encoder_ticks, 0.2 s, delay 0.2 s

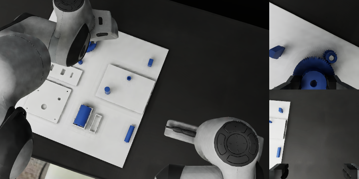R joints 23 -23 -15 -159 -11 143 62, 386 -194 242, 11 0 -99, 0 -100 0, 77. L joints -11 37 5 -115 -6 152 22, 599 194 42, 1 0 -100, 37 -93 0, 33. Camera 268 -56 1109, 21 6 -98, 28 -96 0
2306,1789,1875,240,1921,3673,2749,77,1921,2465,2110,742,1974,3773,2301,33

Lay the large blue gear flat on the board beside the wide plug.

2306,1791,1875,242,1921,3674,2750,78,1866,2449,2116,779,1984,3714,2242,22
